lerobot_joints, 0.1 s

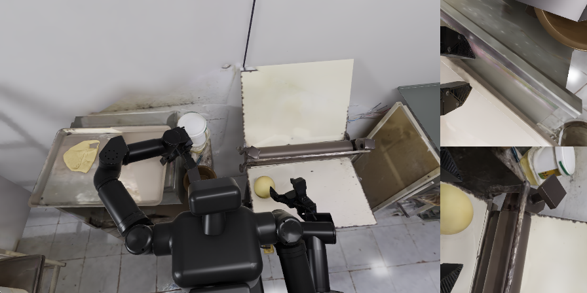R joints 58 -8 -45 -160 -27 41 32, 274 -321 175, 80 24 -56, 28 -96 -1, 103. L joints 77 146 61 -98 -14 8 -92, 467 241 137, 5 52 -85, -54 73 42, 33. Camera -176 -20 1286, 53 -3 -85, -9 -100 -2
{"right_j1.pos": 57.9, "right_j2.pos": -7.8, "right_j3.pos": -45.3, "right_j4.pos": -159.6, "right_j5.pos": -27.1, "right_j6.pos": 41.5, "right_j7.pos": 32.5, "right_grip.pos": 100, "left_j1.pos": 76.9, "left_j2.pos": 145.9, "left_j3.pos": 61.1, "left_j4.pos": -98.2, "left_j5.pos": -13.8, "left_j6.pos": 7.9, "left_j7.pos": -92.3, "left_grip.pos": 32}

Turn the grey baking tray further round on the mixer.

{"right_j1.pos": 57.9, "right_j2.pos": -7.8, "right_j3.pos": -45.3, "right_j4.pos": -159.6, "right_j5.pos": -27.1, "right_j6.pos": 41.5, "right_j7.pos": 32.5, "right_grip.pos": 100, "left_j1.pos": 76.6, "left_j2.pos": 146.2, "left_j3.pos": 61.2, "left_j4.pos": -98.3, "left_j5.pos": -14.2, "left_j6.pos": 8.4, "left_j7.pos": -92.0, "left_grip.pos": 0}
